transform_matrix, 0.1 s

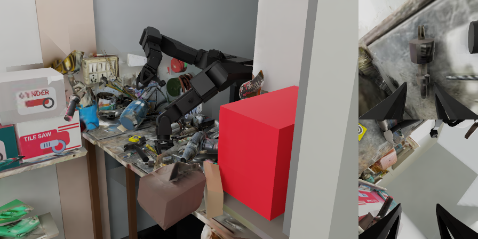R 540 -27 270, 73 52 -43, -7 69 72, 51. L 619 313 23, 21 32 -93, -31 -88 -37, 39. Camera 1367 1558 740, -52 -78 -34, -83 55 0
right matrix: -0.675 -0.066 0.734 0.540 0.501 0.689 0.523 -0.027 -0.541 0.722 -0.432 0.270; gripper: 0.051
left matrix: 0.928 -0.308 0.208 0.619 -0.362 -0.877 0.316 0.313 0.085 -0.369 -0.926 0.023; gripper: 0.039

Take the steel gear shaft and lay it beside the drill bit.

right matrix: -0.675 -0.067 0.734 0.539 0.502 0.688 0.524 -0.027 -0.541 0.722 -0.431 0.269
left matrix: 0.930 -0.307 0.203 0.619 -0.359 -0.877 0.318 0.313 0.080 -0.368 -0.926 0.030
